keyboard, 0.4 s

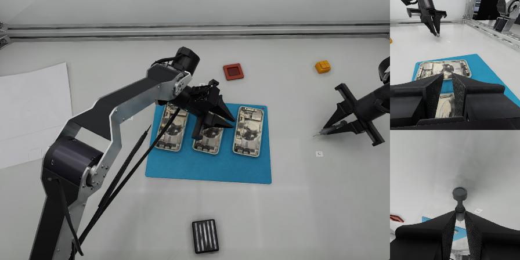R 354 597 273, -51 85 -14, 36 6 -93, 16. L 93 587 287, 83 51 -22, -28 4 -96, 19. Camera 636, 0 91 41, 100 0 0

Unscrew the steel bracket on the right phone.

R> d1 f2 x16 L> x1
